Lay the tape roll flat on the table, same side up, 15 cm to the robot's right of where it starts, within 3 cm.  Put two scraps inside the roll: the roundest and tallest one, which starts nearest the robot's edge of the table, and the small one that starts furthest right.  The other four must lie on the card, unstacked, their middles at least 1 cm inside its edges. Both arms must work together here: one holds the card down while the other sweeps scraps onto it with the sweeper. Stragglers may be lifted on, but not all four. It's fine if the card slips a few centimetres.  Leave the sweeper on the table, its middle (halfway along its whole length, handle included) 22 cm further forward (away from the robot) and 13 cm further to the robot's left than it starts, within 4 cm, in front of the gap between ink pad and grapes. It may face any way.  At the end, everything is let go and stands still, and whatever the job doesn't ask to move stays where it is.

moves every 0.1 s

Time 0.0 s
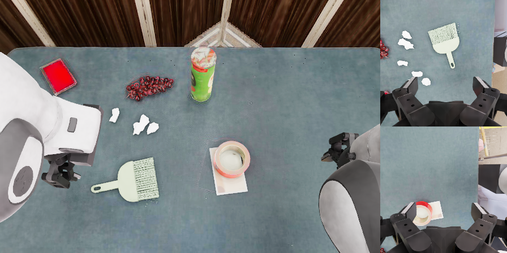C569 R568641275499600498491498400085e557556158 L443638289499600503490503401085e433557169

R495507503500500500460 L495509504500500500466
R489514505500501500460 L490517508500500500466
R478528510500501500460 L481534517499500500469
R473536514500501500464 L476543522499500500477
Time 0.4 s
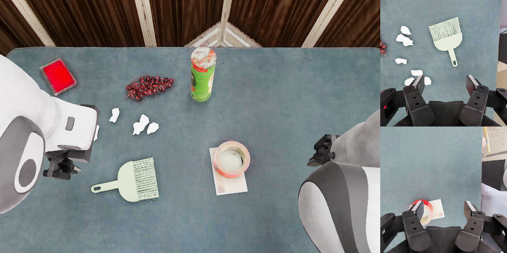C569 R563647276499600498490498400063e557555160 L439645292499600502491502400065e434555173

R468543517501502500473 L472550527499500500486
R466545518501502500482 L471551527500500500495
R464546518501502500491 L471551527
R464546518500502500500 L470552527
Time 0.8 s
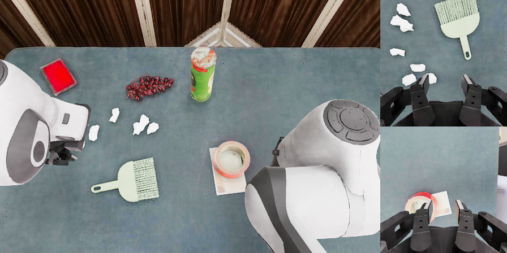C569 R547668284500600499488499401036e557550179 L426670304499600501491501400051e433549200

R466545519501502500500 L470552528499500500500
R465545519501502500500 L470552529
R468541517501502500500 L474547527
R472537515500502499500 L476544525
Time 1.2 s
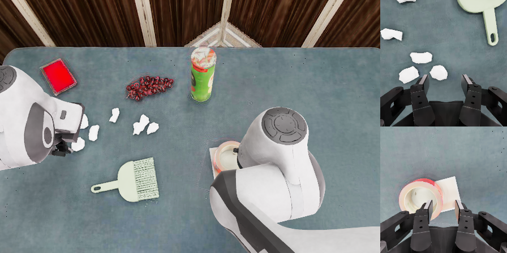C569 R533686290500600500485500401036e555549202 L414691314499600500491500400051e432552227

R481525512 L482531517499500499500
R486517509 L487522513
R495507505 L496507507
R499502502 L500501502
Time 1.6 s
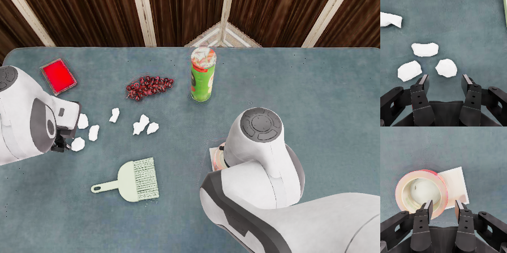C569 R529693293500600500484500401036e554551212 L409699319500600499491499400051e431556238

hold
hold
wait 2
R500511499 L501510499
R501522499 L501521498
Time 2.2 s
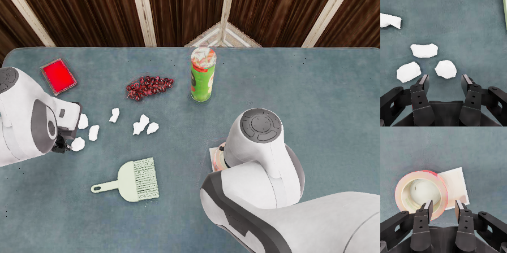C569 R529695293500600500484500401036e554551214 L410701318500600499491499400051e431556239

R500532499 L501529499
R501532501 L500529501
R500521502 L500519502
R500513502 L499512502
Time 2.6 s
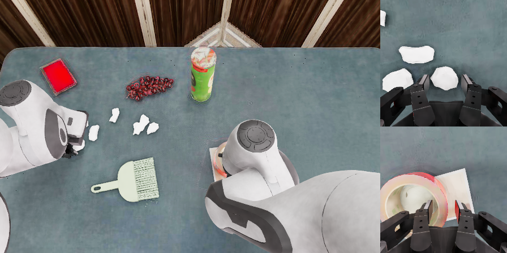C569 R529705293500600500484500401036e555555224 L410710318500600499491499400051e431560247

R499504502500501500464 L500504502500500500460
R499502501500501500464 L500501502500500500460
R499501501500500500468 L500501501500500500460
R500501500500500500477 L500501500500500500460
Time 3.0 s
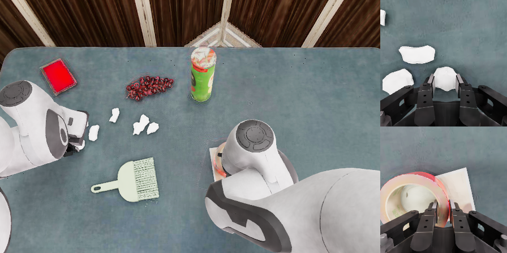C569 R529706293500600500484500401016e555555225 L410711318500600499491499400027e431561248

R500501500500500500484 L500501500500500500469
R500501500500500500484 L500501500500500500478
R500501500500500500484 L500501500500500500479
L500501500500500500479
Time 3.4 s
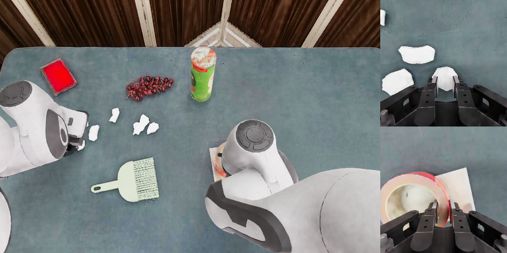C569 R529706293500600500484500401016e555555225 L410711318500600499491499400021e431561247

R501490500 L501494500500500500479
R503480500 L502487500
R522476499 L506473499
R539482498 L509465498
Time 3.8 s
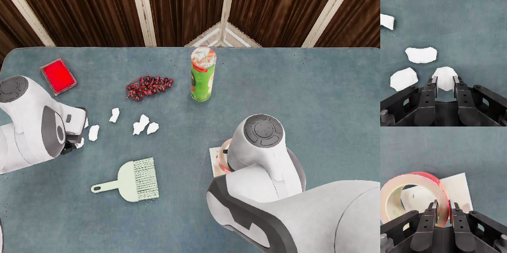C569 R532700293501600500484500401016e555553219 L411706318500600500491500400021e431559244

R559495498 L522465497
R565499499 L533469496
R561501499 L545483495500499501490
R554502499 L549493494500498501490
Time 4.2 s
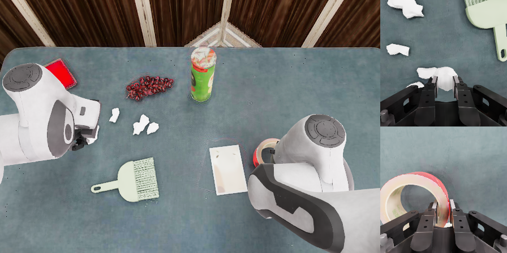C569 R561699293500600500483500401016e561552216 L426694317500600500492500400021e435553231

R529512500 L549501494
R511522501 L549500496500498500490
R498522502 L548498496
R500513502 L549498495
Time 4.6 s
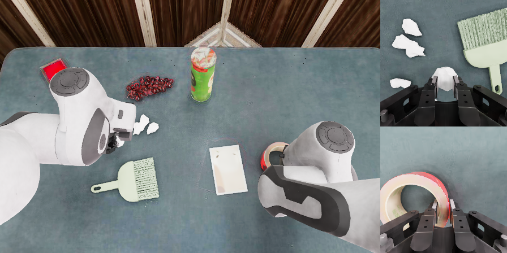C569 R566706292500600499484499401016e564554223 L448694315500600500494500400021e439552230

R502502502 L549499495500498500490
R500500500 L500500500500500500490
L500500500500500500490
L497500500
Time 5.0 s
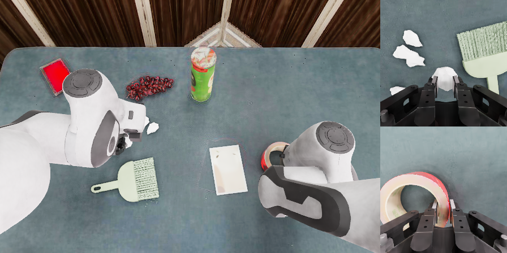C569 R566706292500600500484500401016e564554223 L453694314500600500495500400021e440552230

L519499498
L505499500
L492499502
hold
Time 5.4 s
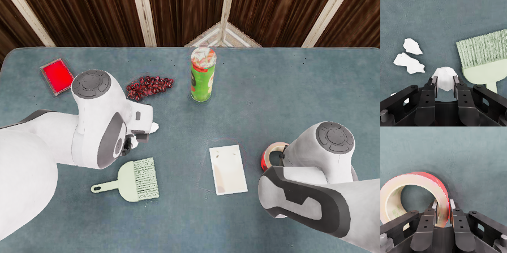C569 R566706292500600500484500401016e564554223 L455694314500600500495500400021e441552230

L503500500
hold
L498500500
hold
hold
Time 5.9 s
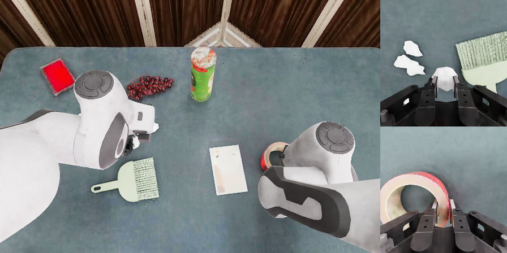C569 R566706292500600500484500401016e564554222 L456694314500600500495500400021e441552230

R500500500500500500520 L509500499
R500499500500500500520 L519500499
R500499500500500500520 L539500497500499500490
R500500500499500500511 L550500497500498500490
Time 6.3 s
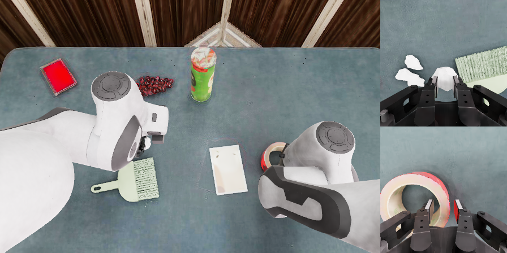C569 R566706292500600500484500401035e563553221 L468694313501600500496500400021e443553230

R500491500 L559500495500498501490
R500481501 L561500496499498501490
R504463499 L562501496499497501490
R508454497 L562501497
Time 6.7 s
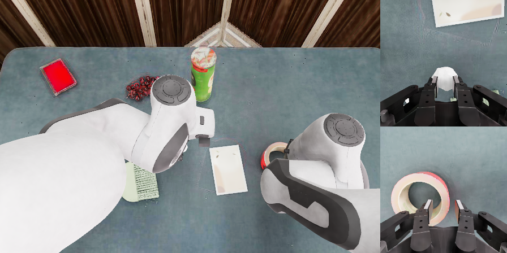C569 R567695292501600499483500401035e562551213 L494694310500600500499500400021e450555233

R532466493500501501500 L562501497500498500490
R553484490 L562500497500498500490
R567500489500502500500 L561500497500498501490
R562499491500502500500 L561500497500497501490
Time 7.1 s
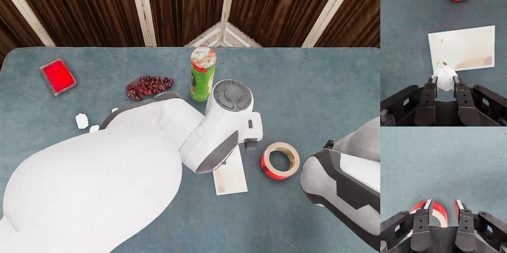C569 R586688288500600500481500402035e563549203 L518694308501600500501500400021e458558237

R557496493500502500500 L562500497
R561497491 L561501498500498501490
R559498492500501500500 L562502497
R551499493 L563502497500498501490
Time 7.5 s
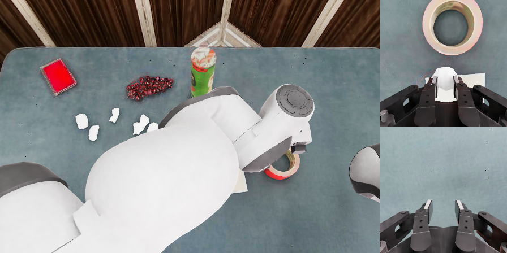C569 R613686284500600500477500403035e568550204 L548694305501600500504500400021e470567243

R535500496499501500500 L557505498499497501490
R525500497 L551509500
R510501500 L536510501
R504501500 L525508501501499501490
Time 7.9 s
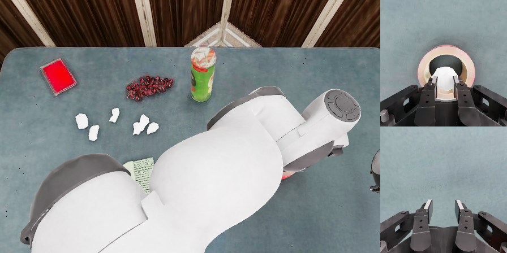C569 R622685283500600500476500403035e570550206 L568697303500600499507499400021e481576246

L509503501
L501500503
L498500502
L498500501
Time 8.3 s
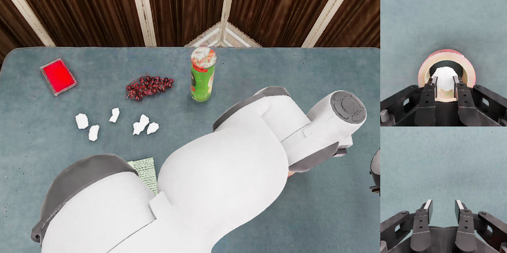C569 R621685283500600499476499403035e571550207 L569698304499600500507500400021e482577247

hold
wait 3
L495502499
L491505497
L493512498
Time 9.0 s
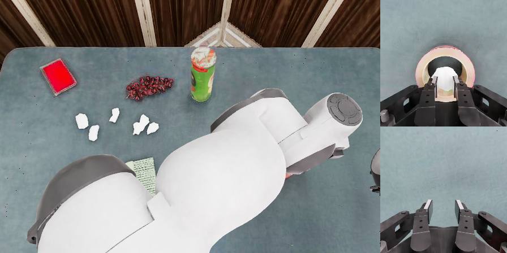C569 R622686283500600499477499403035e571550207 L568699303499600500507500400021e482577246

L498517500
L501520502
L502519502
L501509502500500500514
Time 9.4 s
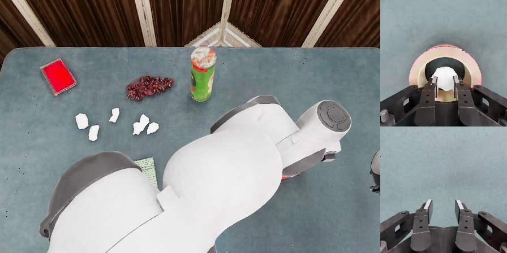C569 R622686283500600499477499403035e571550207 L567706303499600499507500400021e483580248

L502501501500500500509
L501498501500500500509
hold
hold
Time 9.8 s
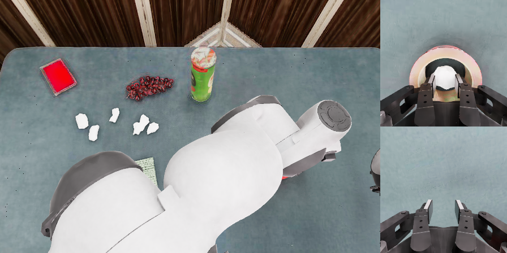C569 R622686283500600499477499403035e571550207 L567706303499600500507500400030e484580248

hold
hold
hold
hold
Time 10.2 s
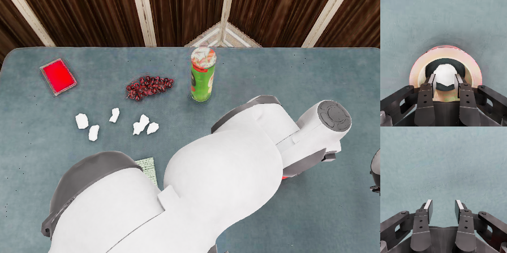C569 R622686283500600499477499403035e571550207 L567706303499600500507500400030e484580248

hold
hold
hold
L501489500
L500479500
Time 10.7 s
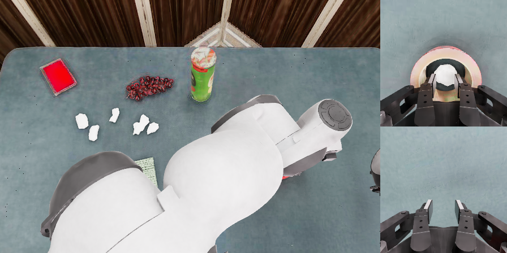C569 R622686283500600499477499403035e571550207 L567704303499600500507500400030e482578247

L493459499500500499510
L487449497500499499510
R490501503500500500518 L461468493500499496508
R479502506500501500518 L441493490501499493500
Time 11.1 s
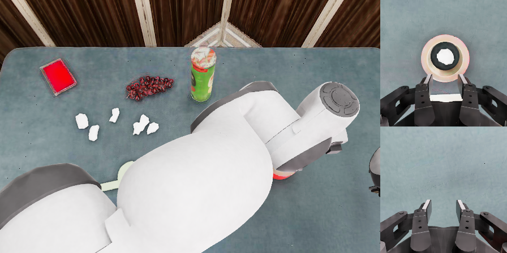C569 R619686284500600499476499403043e570550207 L558688302503600500508500400040e473567241

R459503512500502500515 L429512488501498491500
R447503515501502500506 L432507489502498491500
R439503518 L439501488501499491500
R437504518500502500500 L437503488501499491500
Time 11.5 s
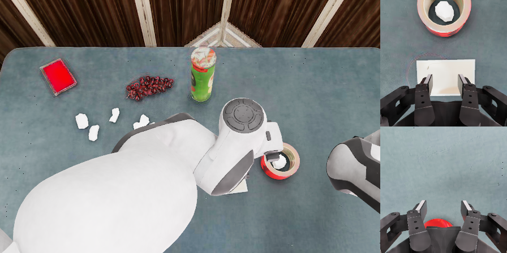C569 R600687290500600500475500403054e567550207 L533691299514599502511500401040e459557234

R437505518 L434505489501498492500
R437505519500502500500 L436504489502498492500
R438506520501503500500 L438503488502499492500
R439505520 L437504488502499491500
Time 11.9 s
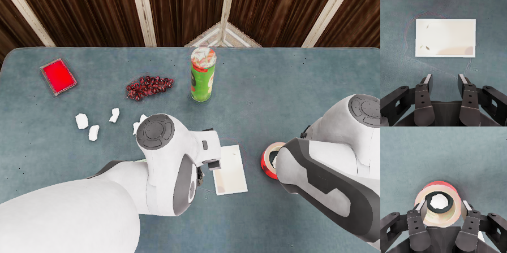C569 R573689298500600500472500404054e562550211 L505693295525597504514500401040e450552224

R438505520500502500500 L436504489501499492500
R438505520 L436503490501499492500
R439505520500503500500 L435503490501498492500
R439505519499503500500 L436503490502498491500
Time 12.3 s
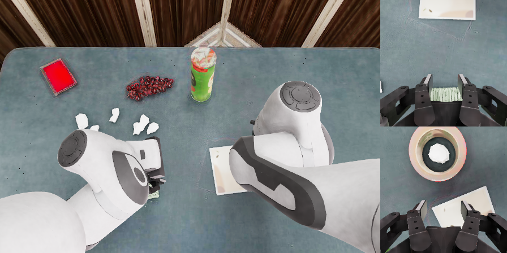C569 R546692307500600500470500405054e558553219 L478695291536593506517500401040e443550217

R439504520 L436504489502499492500
R439504521500502500500 L436503490501499492500
R439505520500503500500 L441503491501499492500
R439506519 L445503491501499493500
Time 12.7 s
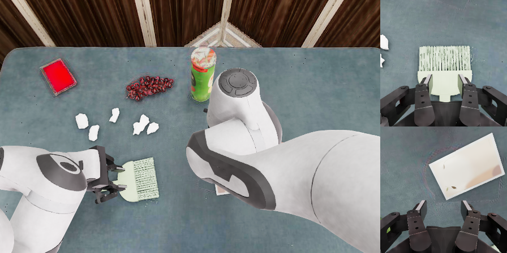C569 R516694316499600500467500406054e552559231 L448697287548587510520500402040e435549215

R438505520499502499500 L460503493500500495500
R438504521 L473503495500500497500
R439504521500502499500 L490501499
R439504521500503500500 L498501498
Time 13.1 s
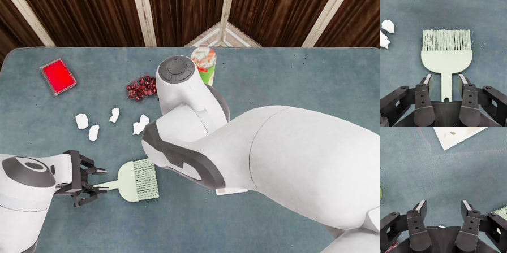C569 R489696324500600500465500406054e543567242 L439697286551585511520500402040e432549216

R443504520 L502500498
R447503519500502499500
R462502514
R474501510
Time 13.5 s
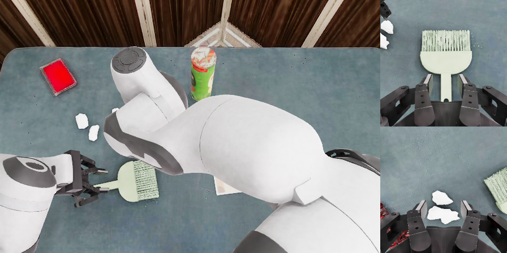C569 R469698330500600500463500407054e534577249 L439697286551585510520500402040e432549216

R492499505
R499498503
hold
hold
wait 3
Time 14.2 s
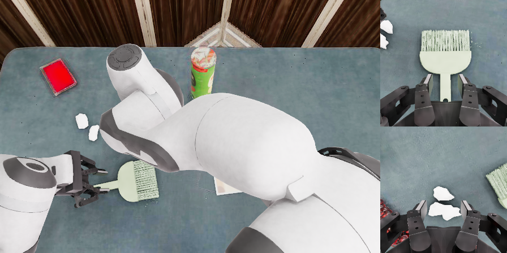C569 R468698332500600500463501407054e533578250 L439697285551585510520500402040e432549216

hold
hold
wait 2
R500511499 L500511500
R501522498 L499522499
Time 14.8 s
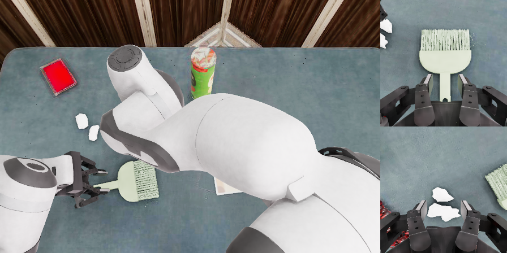C569 R468700331501600500463500407054e533579250 L439700285551585510520500402040e432550219

R500530500 L500531500
R500530502 L501530503
R499519503 L501520504
R499512502 L500514502
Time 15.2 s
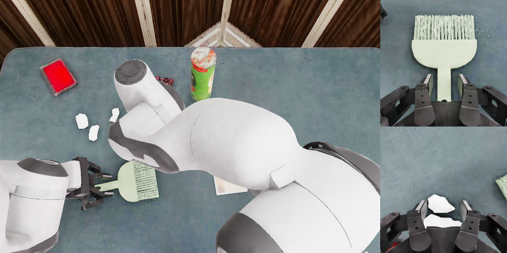C569 R469710330500600500463500407054e531584253 L439710285551585510520499402040e432553232

R499504502500500500460 L499505502500500500460
R500501502500500500460 L500502501500500500460
R499500502500500500460 L500500501500500500463
R500501501500500500460 L500500501500500500471
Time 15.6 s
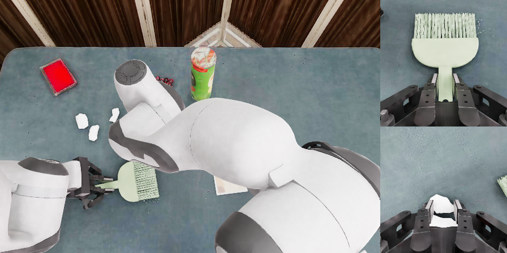C569 R469711331500600500463500407032e531584254 L439711285551585510520499402021e432554234

R500501501500500500468 L500500501500500500479
R500501501500500500477 L500500501500500500479
R500501501500500500478 L500500501500500500479
R500501501500500500478
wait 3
R501490500 L500493500
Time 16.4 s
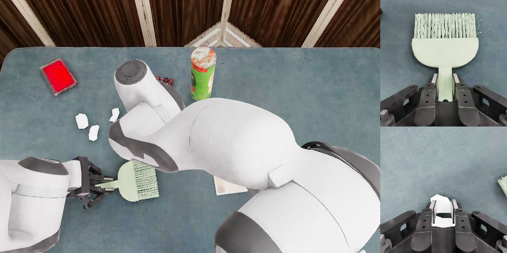C569 R469711331500600500462500407022e532583253 L439710285551585510520499402021e432553232

R503480499 L500485500
R513462496 L497471501
R522452492 L495464501
R542464486499495500490 L477471511499500503490
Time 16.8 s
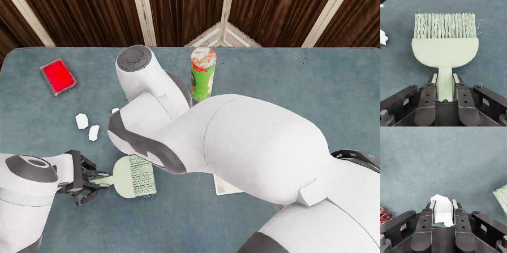C569 R475696330501600500464500407022e536574247 L436699287550586510520500402021e432550221

R556481481499489500490 L462482519498501507490
R564498479500488501490 L453493526497501508490
R562499480501489502490 L455495526497501507490
R560498479500490501490 L455497525498500507490
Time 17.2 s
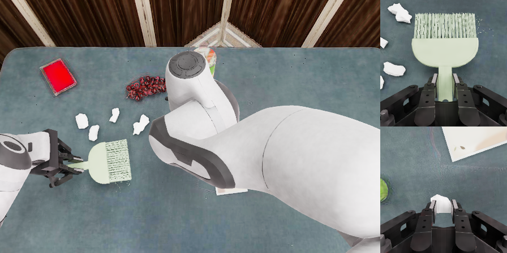C569 R501693322500600500480500402022e547563238 L418695298540591508519500402021e429551223

R560499480500490500490 L454497525498500507490
R561499481500489500490 L455496526498501507490
R561500480500489501490 L455496527498501507490
R561499480500489501490 L455496527498500507490
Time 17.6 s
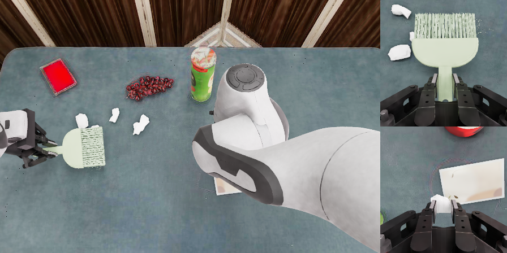C569 R527693315500600499496499400022e555557229 L398693309529595506519500402021e426554232

R561499481501489500490 L455497526498500507490
R560500481501490500490 L455497526498501507490
R560501481501490500490 L455496526498501507490
R556505482500490501490 L461497522498500506490
